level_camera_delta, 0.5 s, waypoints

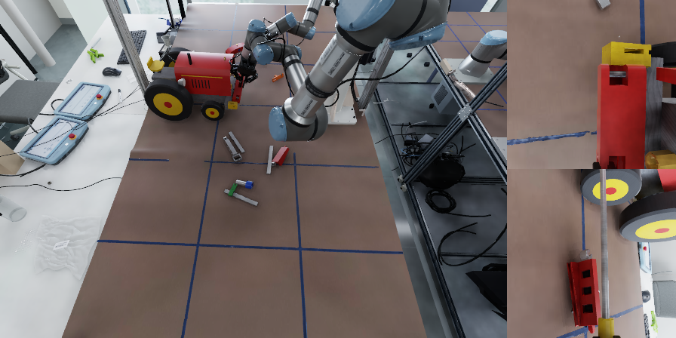R -46 901 1500, -86 49 -17, -50 -87 4, 15. L -62 866 1116, -24 97 2, -97 -24 9, 8. Camera 1009, 0 83 56, 100 0 0

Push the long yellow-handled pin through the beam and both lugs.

R498501499501501500485 L500500499500500500492
